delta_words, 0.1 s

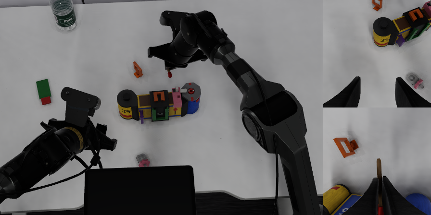R 19 1045 643, -29 94 17, 96 27 9, 4. L -147 960 432, 21 79 58, 94 0 -34, 36. Camera 1144, 0 89 45, 100 0 0

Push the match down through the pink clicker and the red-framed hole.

R right 3 up 3 near 10 tipnear 4 cw 5 tipleft 3 close 4 L right 36 up 11 away 8 tipaway 4 cw 1 tipright 2 close 2
